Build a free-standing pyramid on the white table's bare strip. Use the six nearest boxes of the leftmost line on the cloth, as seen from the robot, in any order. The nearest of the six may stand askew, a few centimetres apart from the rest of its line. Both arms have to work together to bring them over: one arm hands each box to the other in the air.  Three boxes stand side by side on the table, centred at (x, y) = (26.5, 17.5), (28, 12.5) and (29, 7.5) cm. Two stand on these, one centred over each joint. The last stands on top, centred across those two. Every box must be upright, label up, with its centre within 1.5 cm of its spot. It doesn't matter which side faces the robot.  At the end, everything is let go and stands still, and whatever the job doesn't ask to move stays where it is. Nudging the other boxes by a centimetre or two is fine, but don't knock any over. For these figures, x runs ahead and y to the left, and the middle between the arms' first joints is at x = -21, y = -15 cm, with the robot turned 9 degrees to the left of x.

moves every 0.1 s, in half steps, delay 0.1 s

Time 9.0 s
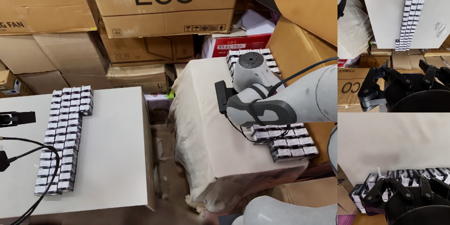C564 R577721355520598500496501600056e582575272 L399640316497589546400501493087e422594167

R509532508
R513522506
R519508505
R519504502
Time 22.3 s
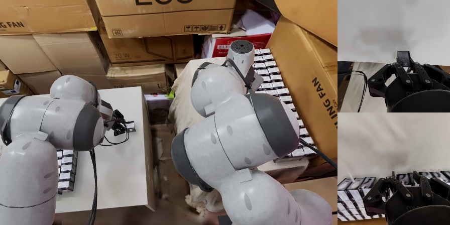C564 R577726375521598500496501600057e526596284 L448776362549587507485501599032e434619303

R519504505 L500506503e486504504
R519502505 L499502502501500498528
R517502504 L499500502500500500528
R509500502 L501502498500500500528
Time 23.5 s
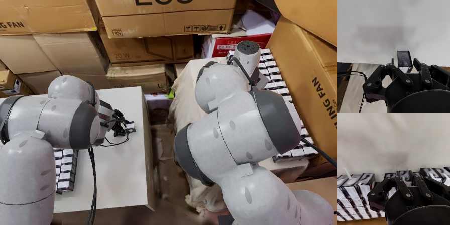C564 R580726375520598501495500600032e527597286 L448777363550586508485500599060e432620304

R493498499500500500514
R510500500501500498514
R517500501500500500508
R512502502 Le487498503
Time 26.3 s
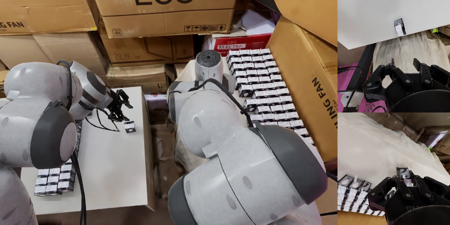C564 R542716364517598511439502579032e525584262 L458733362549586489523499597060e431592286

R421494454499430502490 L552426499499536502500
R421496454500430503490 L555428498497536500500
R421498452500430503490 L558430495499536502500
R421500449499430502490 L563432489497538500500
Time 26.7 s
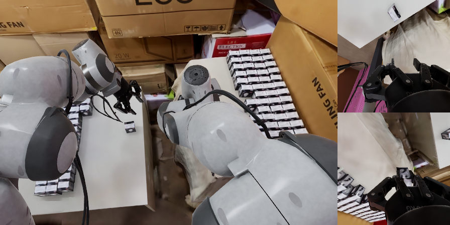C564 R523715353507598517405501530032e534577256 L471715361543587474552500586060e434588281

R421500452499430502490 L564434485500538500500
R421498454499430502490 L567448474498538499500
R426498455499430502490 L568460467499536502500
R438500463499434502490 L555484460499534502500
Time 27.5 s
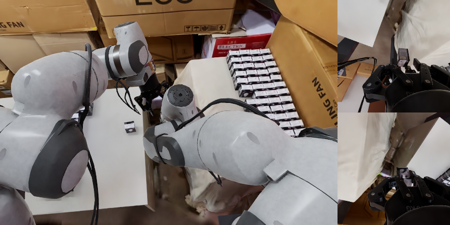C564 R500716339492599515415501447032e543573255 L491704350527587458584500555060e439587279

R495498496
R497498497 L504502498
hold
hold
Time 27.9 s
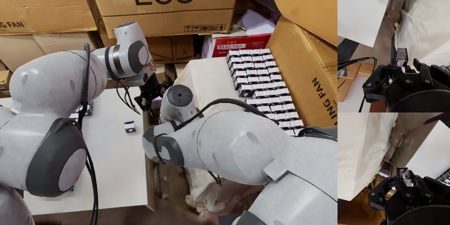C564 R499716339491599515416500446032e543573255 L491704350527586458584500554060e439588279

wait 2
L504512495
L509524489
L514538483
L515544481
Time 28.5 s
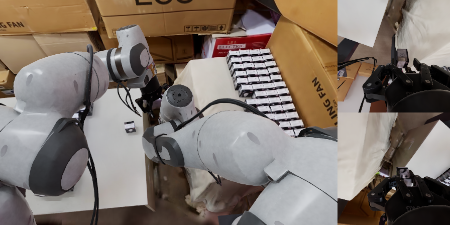C564 R499715339491599515416501446032e543573255 L492707348527586457584500554060e440588280

L511536483
L507528488
L506516492500500500460
L505510494500500500460
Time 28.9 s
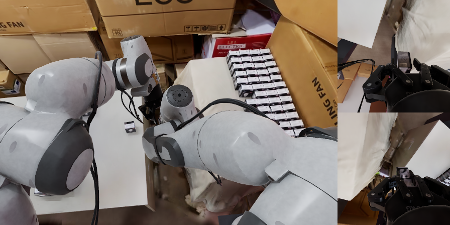C564 R499715339491599515416500446032e543573255 L494715345527586457584500554057e441590280

L504506498500500500460
L502502501500500500460
L500500500500500500463
L500502500500500500468
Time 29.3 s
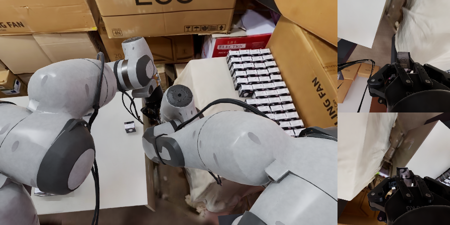C564 R499715338491599514416500446032e543573255 L495715345527586457584500554032e442590281

L500502500500500500468
R500500500500500500525 L500502500500500500468
R500500500500500500525
R501500498500500500525
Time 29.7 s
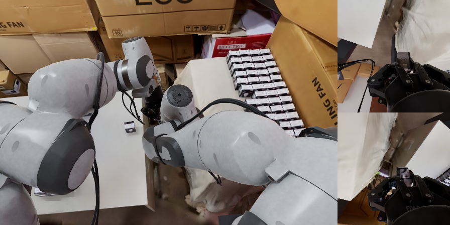C564 R499715338491599514416500446039e543573255 L495715345527586457584500554032e442590281

R503500497500500500518
R511494493500500500509 L490496515
R517486488 L480494531
R543480491500508500500 L449498554500494500490
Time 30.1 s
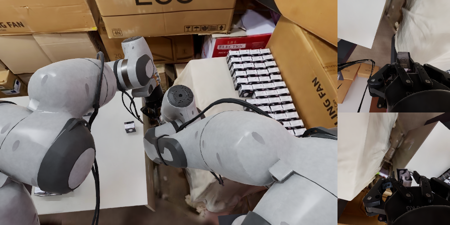C564 R500715338491599514416501446057e546572255 L494715347527586458584500554032e441591282

R565480499500514500500 L426504569500488500490
R585484512502532501500 L397526558500470500490
R586486521502548501500 L386542539498456499490
R588490528501558498500 L378560514501444498490
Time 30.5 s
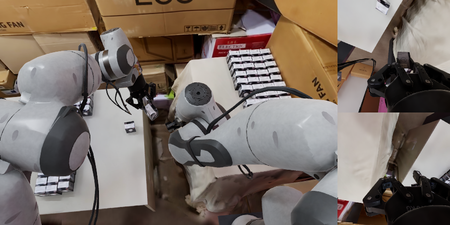C564 R514711339493599516407500463057e561569257 L476718359533587462574501567032e436594286

R587492532503566497500 L381562504501438498490
R583494534503568497500 L386566495503436500490
R582496533503566497500 L387570494502438501490
R584496537501566498500 L397584494502438501490e452514518
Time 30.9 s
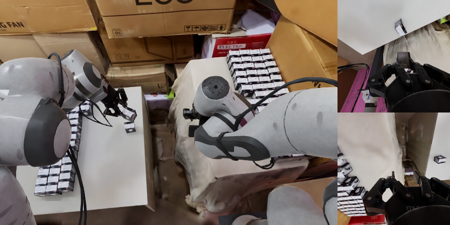C564 R535710346503598518402500517057e570569258 L447734360547587484530501595032e425594289

R587496539501568498500 L406596496501438498490e449530531
R584500539501568498500 L429612499501446498490
R581500540500568497500 L448618501503454500490
R581500543501566496500 L484604507503474500490
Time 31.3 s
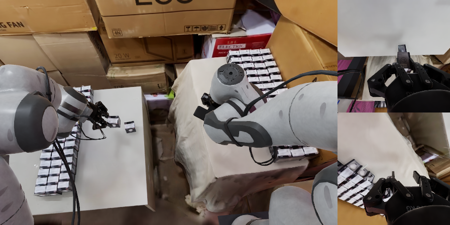C564 R553709353512598514423500564057e565570260 L430756359550587504490502599032e418602295

R580500541500566497500 L498588506503490500490
R578502540501568498500 L504550508
R577502539500568500500 L501528506e481522511
R560502533501562498500 L502506501e482504501
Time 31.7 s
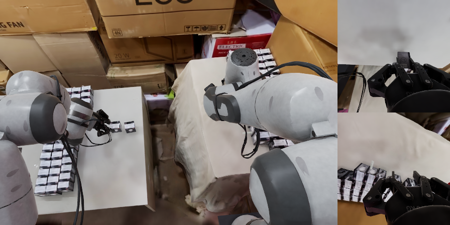C564 R571709361519598507465500594057e550574265 L431769360550586507485501599032e415612301

R547502528500558500500
R526502519500540500500
R514504511500522500500
R502504504500508500500
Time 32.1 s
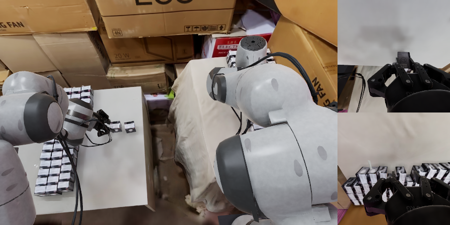C564 R578709365521598501495500600057e542578270 L431769360550586507485500599032e413613301

hold
hold
hold
hold
hold
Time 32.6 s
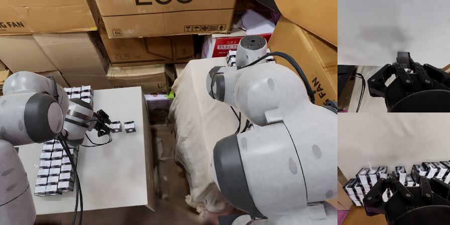C564 R578710365521598501496500600057e541579271 L430769360550586507485500599032e413613301

hold
hold
hold
R504512501 L504504501
R508524499500498500500 L507508501
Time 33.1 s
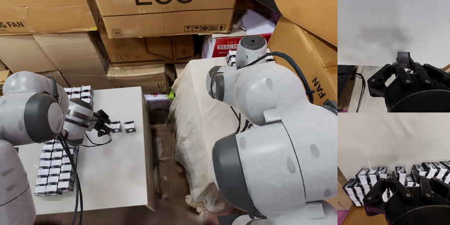C564 R578710365521598500496501600057e541580272 L430770360550586507485500599032e414613302

R518544499500494500500 L512518502
R521556499502492501500 L515524504
R523558500502494501500 L512526507
R519552502503494500500 L509524505
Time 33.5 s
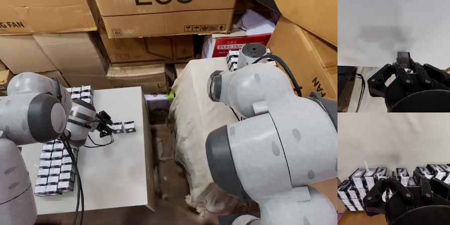C564 R583721365521598501491501600057e539583277 L433773360550587507485501599032e414615303

R507534503 L505520504e482518506
R506520502 L505518504e478516505
R510506503 L501510506
R515502504 L499506504
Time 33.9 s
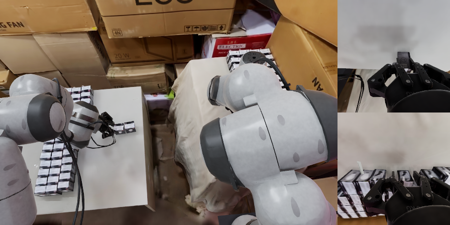C564 R584726365521598502490500599057e539586282 L433776360549587507485501599032e412618304

R510502503500500500460 L503504503500500500528
R502502501500500500460 L504504501500500500528
R499500502500500500460 L502504501500500500528e487504500
R500498500500500500460 L500504503500498500521e487504500
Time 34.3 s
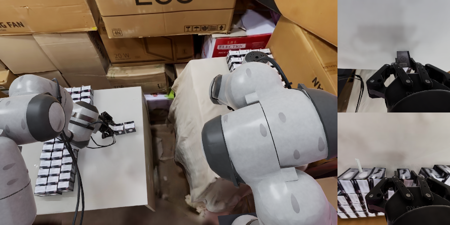C564 R586726365520598502490500599040e539587283 L433776360549587507485501599043e412618304

R500498500500500500464 L500504503500498500511
R500498500500500500468
R500498500500500500468
R500498500500500500468
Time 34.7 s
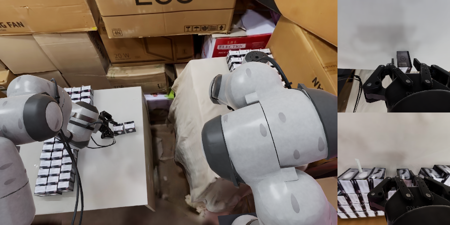C564 R586726365520598502490500599032e539587283 L433777360549587507485501599060e410619304

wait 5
R493496499 L497486500
R483490499 L496474499
R461478497 L490442497
R447470496 L486420492
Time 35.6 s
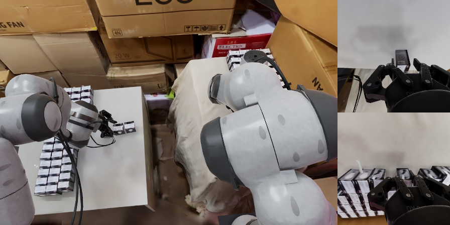C564 R583725366520598502489500599032e538586281 L433774361549587508484500599060e410616302

R432464492 L498400493498506499500e500420456
R428462491501498498490 L515396491498512499500e508420452
R420470482500478497490 L535402492499522502500
R416482473498462499490 L548406492499530502500
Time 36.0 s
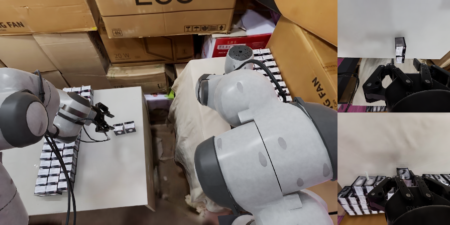C564 R566717364520598503482500598032e536582271 L435751361550586504493499600060e412601294

R418492467499448502490 L558414495497536500500
R420492472502436501490 L558418498497536500500
R418492467502432501490 L558422498497536500500
R417496466500432500490 L564422497499536502500
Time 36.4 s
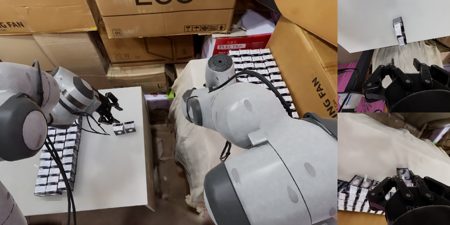C564 R550715359517598510446501584032e538577263 L446736361550586492517499599060e417592287

R417498466499432502490 L569424497499536502500
R417498469499432502490 L569426497497536503500
R416498468499432502490 L571430495496536502500
R416500468499432502490 L572430497497536500500
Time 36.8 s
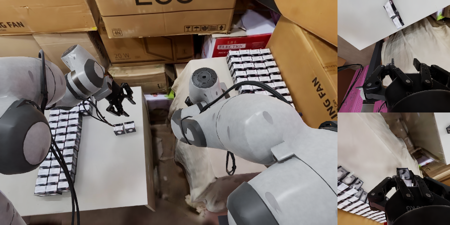C564 R532715351510598516411502546032e544573258 L462720361545587479543499590060e423588283

R416502468500432503490 L574436491497536500500
R417502466500432503490 L577438485499538502500
R418502467500432503490 L577448475499538502500
R420502469499434502490 L578458468499536502500
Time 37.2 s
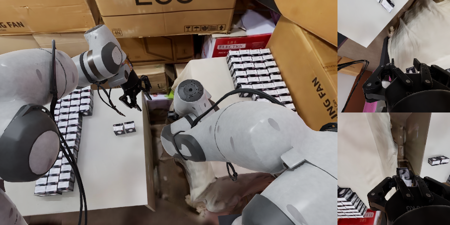C564 R514715344501598518400502495032e546572257 L479707359538586467566499575060e428587282

R433502474499438502490 L558482460499534502500
R444500480499440502490 L544498461499532502500
R466500491499460502490 L520508472499522502500
R481500495499478502490 L508506486499512502500
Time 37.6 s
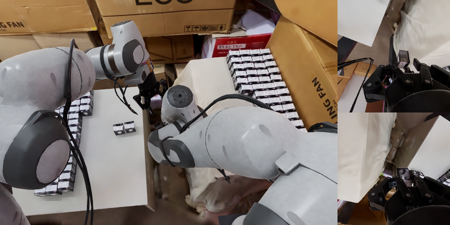C564 R500715339493599515412501452032e546572257 L491704351529586459582500557060e432588281

R494502498499490502490 L498502493
L498500496
hold
hold
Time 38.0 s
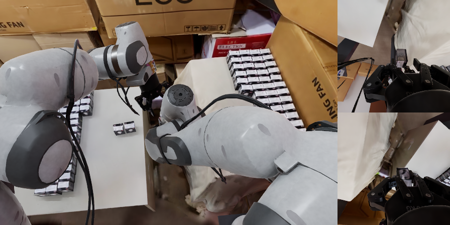C564 R499715338491599514416500446032e546572257 L492704350527586458584500554060e433588282

hold
hold
hold
hold
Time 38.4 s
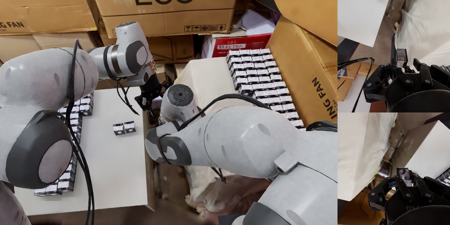C564 R499715338491599514416500446032e546572257 L491704350527586457584500554060e433588282

hold
L503512493
L507522488
L511538480
L515540479
L514534480
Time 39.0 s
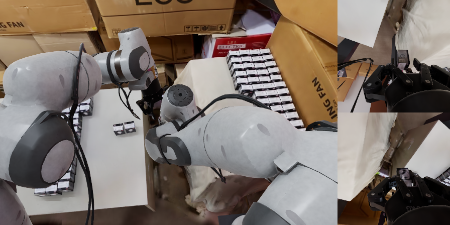C564 R499715338491599514416500446032e546572257 L493709347526586457584501554060e434589282

L510526485
L505514491501500498460
L504510495501500498460
L504504498501500498460
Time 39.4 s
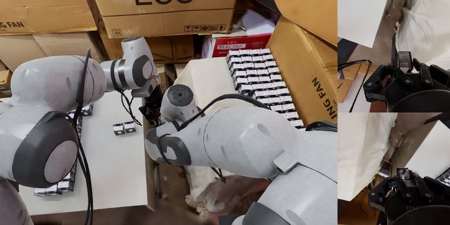C564 R499715338491599514416500446032e546572257 L494714344526586457584501554052e435590283

L503502500501500498460
L501502498500500500463
L500502497500498500468
L500502497500498500468
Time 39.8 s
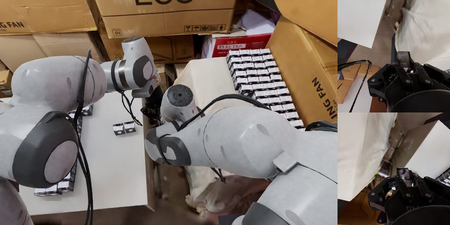C564 R499715338491599514416500446032e545573257 L495714345527587458584500554032e435590283

L500502497500500500468
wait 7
R500498500500500500525
R500498500500500500525
R503498500500500500525
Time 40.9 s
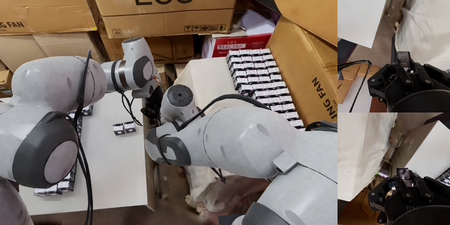C564 R499715338491599514416500446035e546572257 L495715344527587458584500554032e435590282

R504500495500500500517
R510496488500500500509 L492494519
R515490479 L482492532
R542484477498504499500 L452496556498494499490
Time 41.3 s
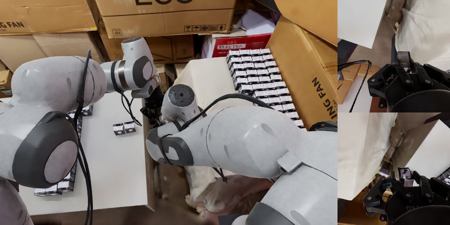C564 R500714338491598515415500447057e550571257 L493714347526587458584500554032e434590284

R562482481498510499500 L431504570498490499490
R581484489500530497500 L400522560498476499490
R584486491501548498500 L386534539498462499490
R589492498501560498500 L381546517501452498490
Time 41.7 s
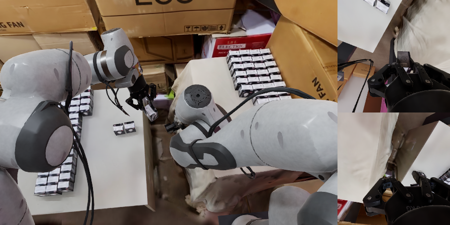C564 R513711336493598516408500462057e563569256 L476717358532587461576501565032e429593287

R591494502501566498500 L380550509501450498490
R589496505500568497500 L385550499501448498490
R583496505501566496500 L385554499501446498490
R585498507501566498500 L386560495503446500490
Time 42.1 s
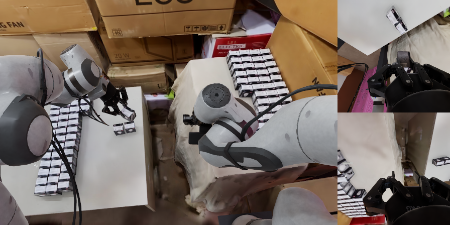C564 R532709338502598518401500511057e576568254 L450728359544586476546501589032e419591287

R586498508501566498500 L390564496503448500490
R585498509500566497500 L399578498501448498490
R585498512500568497500 L405590500501448498490e443540529
R584500514501566498500 L425604501501456498490e443558539
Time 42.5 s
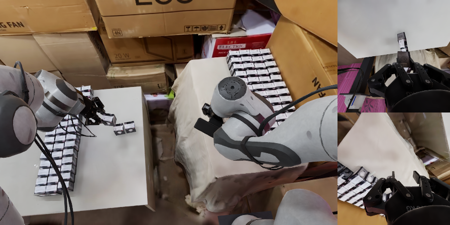C564 R551709341511598515419500559057e580568252 L426743358550587495508501600032e410595289

R585504512500566497500 L445608504503462500490
R581504514500566497500 L477600510503478500490
R577502516500566497500 L498588512503490500490
R565504512500562497500 L506550512
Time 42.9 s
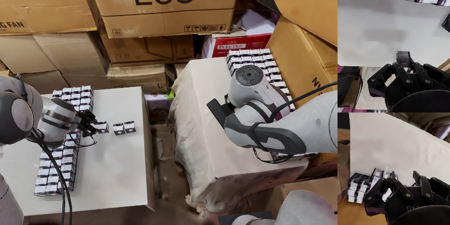C564 R571708345519598507464500593057e578568254 L417766357549587507486501599032e401608297

R553504507498560499500 L500526510
R526502506498540499500 L501504506e480508499
R512502502498520499500 L502500504e480504496
R501504496500508500500
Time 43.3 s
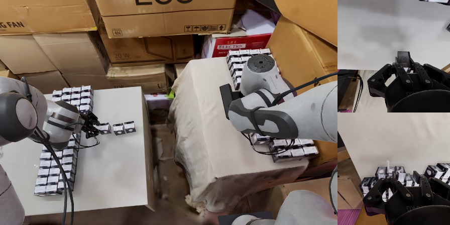C564 R579709347520598502494500600057e575569257 L417769358550587507485500599032e399612299

R501504496
R498502496 L502502504
R497502495 L502502504
R498502496
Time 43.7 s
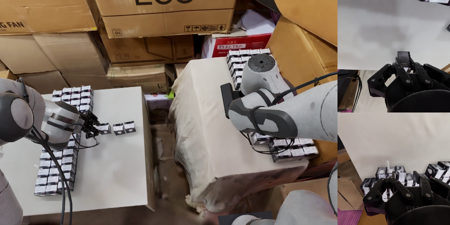C564 R579709347520598501496499600057e575569257 L417769358550587508485500599032e398612299

R498502496
R498502496
R498502496
R498502496
R498502496
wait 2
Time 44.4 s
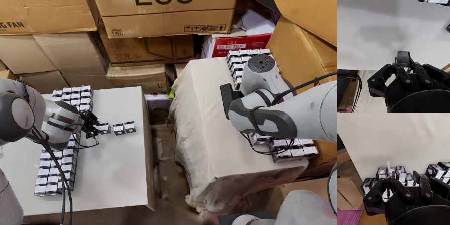C564 R579709347520598501496500600057e573569258 L417769358550586508485500599032e398613299

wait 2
R503512500 L504504501
R504524501498502499500 L507510501
R510548503 L512516502
R511560506500502500500 L512520502
R512560504 L510522503
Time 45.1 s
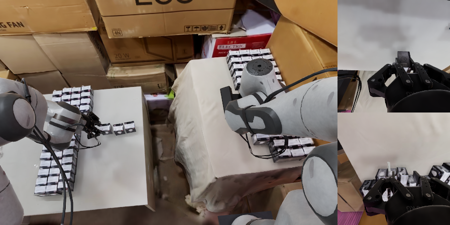C564 R581715346521598500497501600057e566570262 L419772358550586507485500599032e398615300

R509552505502502501500 L507522503
R509534505 L503518503
R513522506 L503514503e483516502
R513510503 L502508501e481510498
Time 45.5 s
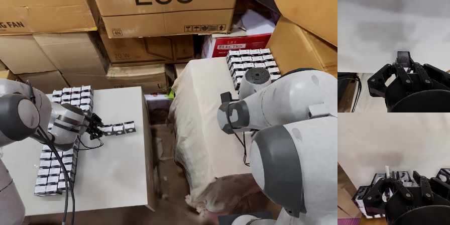C564 R583724347521598500498500600057e555575271 L420776359550586507485500599032e397618301

R513504503 L499506502
R513504503 L497502500500500500528
R512504502 L500502500499500502528
R509504502 L500502500499500502528
